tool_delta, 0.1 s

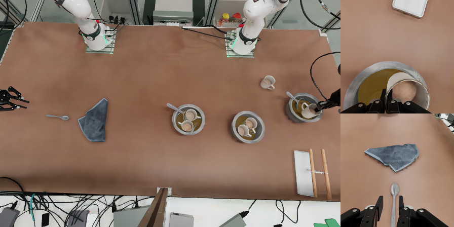R -773 848 341, 71 70 -11, -13 -1 -99, 30. L 824 889 329, -8 99 -12, -98 -10 -14, 7. Camera 1037, 0 95 32, 100 0 0

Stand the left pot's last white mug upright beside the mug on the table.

R500500500500500500501 L492500473505497498493
